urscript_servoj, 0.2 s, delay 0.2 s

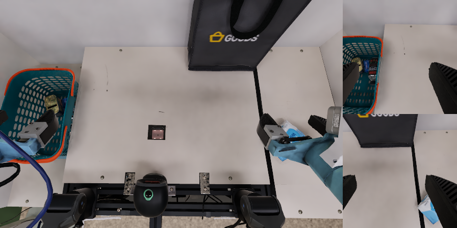R joints 0 42 -65 -2 70 3, 212 -289 320, 74 -2 -67, -3 -100 -1, 93. L joints 0 42 -68 0 69 0, 213 289 339, 78 1 -63, 1 -100 0, 93. Camera 114 -28 702, 28 1 -96, 1 -100 -1
servoj([-0.0037, 0.7308, -1.1383, -0.0291, 1.2159, 0.0473]) # right
rq_move(0) # right
servoj([0.0007, 0.7350, -1.1847, -0.0039, 1.2066, -0.0029]) # left
rq_move(0) # left

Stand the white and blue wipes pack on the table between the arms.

servoj([-0.2561, 0.7578, -0.8134, -0.1097, 1.0066, 0.2215]) # right
